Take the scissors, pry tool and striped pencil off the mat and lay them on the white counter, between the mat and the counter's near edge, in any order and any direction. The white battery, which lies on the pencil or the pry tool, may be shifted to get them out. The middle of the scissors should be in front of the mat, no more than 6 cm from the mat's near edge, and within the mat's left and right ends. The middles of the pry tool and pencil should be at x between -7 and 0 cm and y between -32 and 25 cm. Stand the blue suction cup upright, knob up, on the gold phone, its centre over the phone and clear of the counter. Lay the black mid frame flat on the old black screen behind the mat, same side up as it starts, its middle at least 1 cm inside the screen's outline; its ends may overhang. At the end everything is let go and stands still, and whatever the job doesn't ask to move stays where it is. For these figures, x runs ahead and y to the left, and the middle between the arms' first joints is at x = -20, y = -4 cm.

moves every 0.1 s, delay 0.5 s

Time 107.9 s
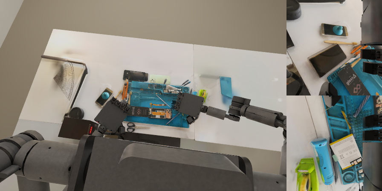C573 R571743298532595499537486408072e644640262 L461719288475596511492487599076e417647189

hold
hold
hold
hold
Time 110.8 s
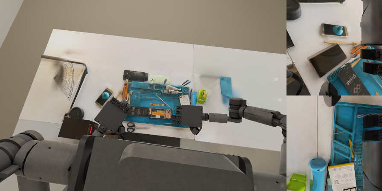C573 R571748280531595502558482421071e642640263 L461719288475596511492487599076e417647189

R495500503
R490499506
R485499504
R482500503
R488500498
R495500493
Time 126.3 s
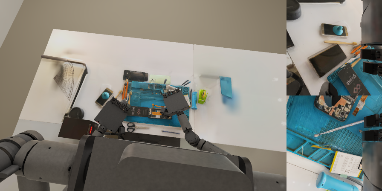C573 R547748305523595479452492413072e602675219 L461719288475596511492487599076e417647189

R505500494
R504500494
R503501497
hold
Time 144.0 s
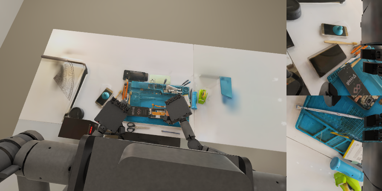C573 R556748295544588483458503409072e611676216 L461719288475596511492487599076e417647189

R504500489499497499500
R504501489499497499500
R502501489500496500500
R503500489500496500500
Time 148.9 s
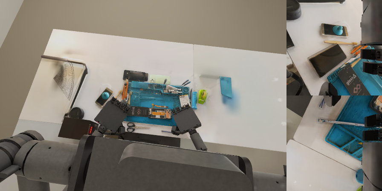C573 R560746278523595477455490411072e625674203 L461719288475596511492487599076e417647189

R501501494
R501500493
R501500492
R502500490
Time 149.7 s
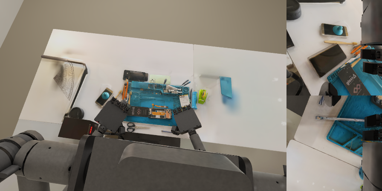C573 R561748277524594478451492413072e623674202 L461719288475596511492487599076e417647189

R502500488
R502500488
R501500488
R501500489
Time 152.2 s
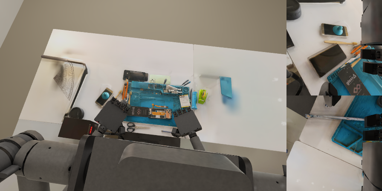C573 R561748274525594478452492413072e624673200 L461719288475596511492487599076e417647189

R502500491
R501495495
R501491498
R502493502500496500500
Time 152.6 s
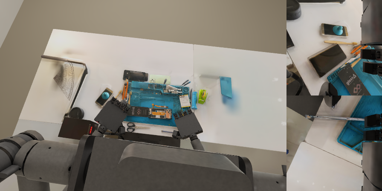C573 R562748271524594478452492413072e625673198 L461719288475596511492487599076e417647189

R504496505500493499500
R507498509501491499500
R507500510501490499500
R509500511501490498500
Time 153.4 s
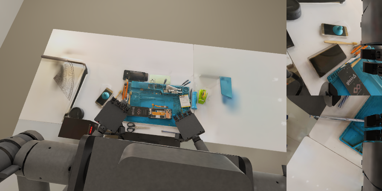C573 R564746269528594481463492407072e632671199 L461719288475596511492487599076e417647189

R502499502
R500500500
hold
hold
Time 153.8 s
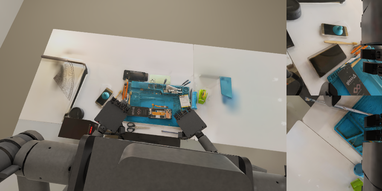C573 R568745274533593486476494403072e639669204 L461719288475596511492487599076e417647189

R497503497501501499500
R495507494502502497500
R495506494501500498500
R496504496
R499502498500498500500
R499500499500496500500
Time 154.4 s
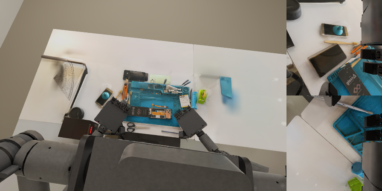C573 R568745275534593487478494403072e640668206 L461719288475596511492487599076e417647189

R500500500500496500500
R500500500500497500500
R500500500501497500500
R500500500501497500500
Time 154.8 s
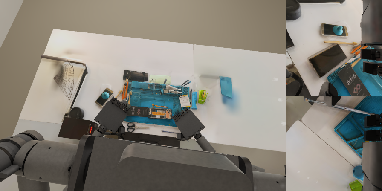C573 R566747272536593488478496403072e638669205 L461719288475596511492487599076e417647189

R501501500500497499500
R500500499500497500500
R500500499500497500500
R501500500500497499500
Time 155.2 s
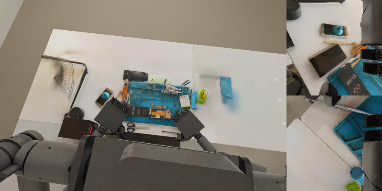C573 R566748272536593490483496402072e640669206 L461719288475596511492487599076e417647189

R500500501500497500500
R500500501500497500500
R501500500500497500500
R500500499500497500500
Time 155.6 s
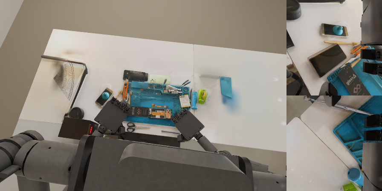C573 R566748272537593492487497401072e641668208 L461719288475596511492487599076e417647189

R501500501500497500500
R501500500500497500500
R501500500501496499500
R500500500500496500500
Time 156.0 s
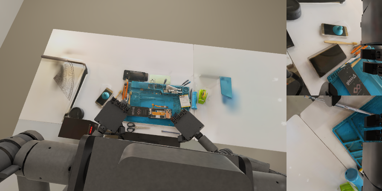C573 R566748272537593494492496400072e643667210 L461719288475596511492487599076e417647189

hold
R501500501500497500500
R500500499500496500500
R502500501501497499500
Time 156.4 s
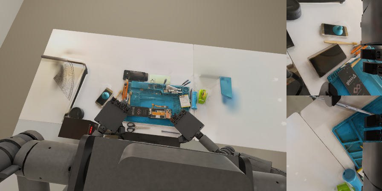C573 R566748271538593496497497400072e645666212 L461719288475596511492487599076e417647189

hold
hold
hold
hold
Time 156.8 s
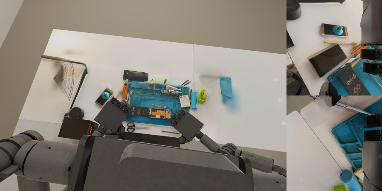C573 R566748271537593497501496400072e646665215 L461719288475596511492487599076e417647189

R501494500
R502488501
R502492488496502504500
R501496476494505507500
R502499469493506507500
R501501463491506509500
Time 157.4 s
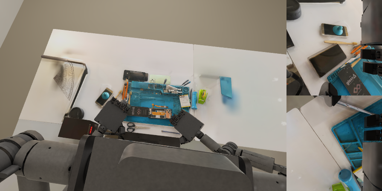C573 R566747271538592499504497400072e647664215 L461719288475596511492487599076e417647189

R501501463491506509500
R502501464491506508500
R502501466492506508500
R501502469493505507500
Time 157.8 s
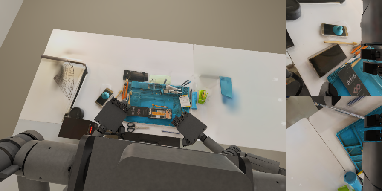C573 R566744265531595491500491400072e651662212 L461719288475596511492487599076e417647189

R502506482495502504500
R502510494
R504508501
R506505504500498500500
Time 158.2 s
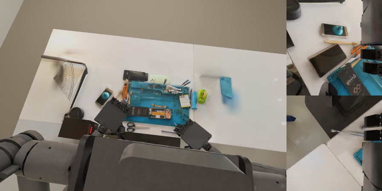C573 R566744249515596476492477403072e654659206 L461719288475596511492487599076e417647189

R507503505500497500500
R507501505500497499500
R506500504501496500500
R506500503501495500500
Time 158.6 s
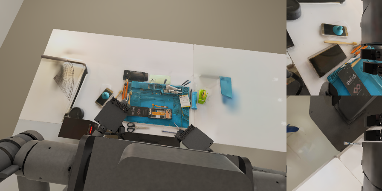C573 R567747242510595470491471405072e655658205 L461719288475596511492487599076e417647189

R506500503500495499500
R505500504500496500500
R506500504500496500500
R506500504500496499500
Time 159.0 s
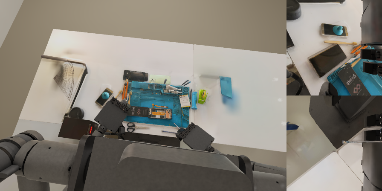C573 R569747244510595470495471404072e656657209 L461719288475596511492487599076e417647189

R506500504501496499500
R505500503501495500500
R505501504500495500500
R506500505500496500500
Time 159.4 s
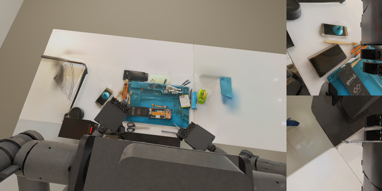C573 R571747245512595471501471404072e658655213 L461719288475596511492487599076e417647189

R506500505501496500500
R505500505501495500500
R505500505500495499500
R506500506500496499500
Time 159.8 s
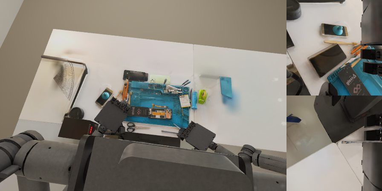C573 R573748246514595472507471404072e660653216 L461719288475596511492487599076e417647189

R503497503
R502494500501498500500
R499493504503498498500
R498493511506498496500
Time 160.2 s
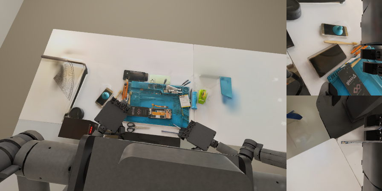C573 R575748248516595473514471405072e661651221 L461719288475596511492487599076e417647189

R496496519510498494500
R494500525513498492500
R493501525513497492500
R493501525513497492500
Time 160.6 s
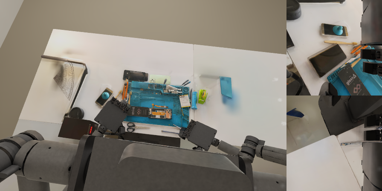C573 R577746248519595475518472406072e662650223 L461719288475596511492487599076e417647189

R494500521511498493500
R495501515508499495500
R497501507504500498500
hold
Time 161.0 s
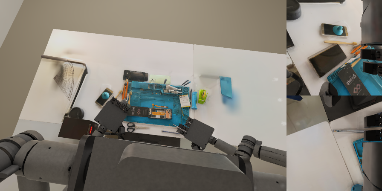C573 R575745257530595493520486403072e661652221 L461719288475596511492487599076e417647189

hold
hold
hold
R505501499501498499500
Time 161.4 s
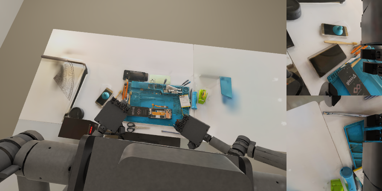C573 R574745266539592508522499402072e657656219 L461719288475596511492487599076e417647189

R511503497503496498500
R509505497502497499500
R504507497
R500505497501499499500
R498503495501498499500
R498501496500497500500
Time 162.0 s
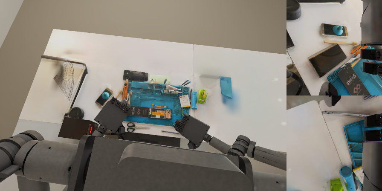C573 R574745266540591510523500403072e657656219 L461719288475596511492487599076e417647189

R499500498500497500500
R499500499500497500500
R499500499500496500500
R499501498500496500500
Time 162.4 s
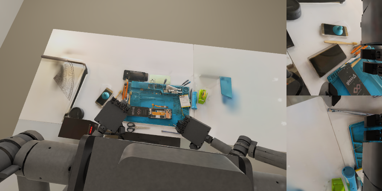C573 R577748265541590512525502403072e658656220 L461719288475596511492487599076e417647189

R500501498
R499500496500498500500
R497500494
R498500497
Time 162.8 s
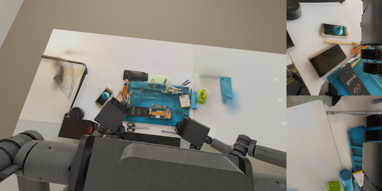C573 R576748263540591514530501405072e658655222 L461719288475596511492487599076e417647189

hold
hold
hold
R500495502
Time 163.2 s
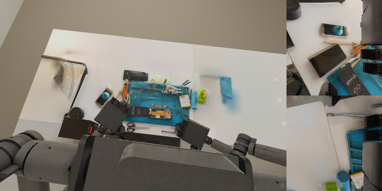C573 R575748262540590516534501406072e658655224 L461719288475596511492487599076e417647189

R501490504
R499488512500503501500
R496487519499506502500
R491492533497513503500
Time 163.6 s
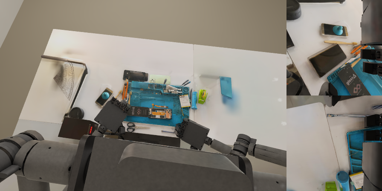C573 R575748262540590516534501406072e658655223 L461719288475596511492487599076e417647189

R487498546495519504500
R484500549495521506500
R483500550495521506500
R485501541495517505500
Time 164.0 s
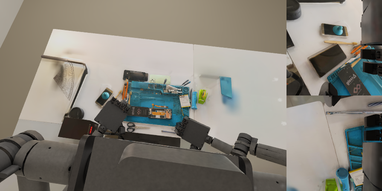C573 R575745264539591513532500405072e658654223 L461719288475596511492487599076e417647189

R486502532496514505500
R488504524497510504500
R489505516497507503500
R495503508499504501500e488506500
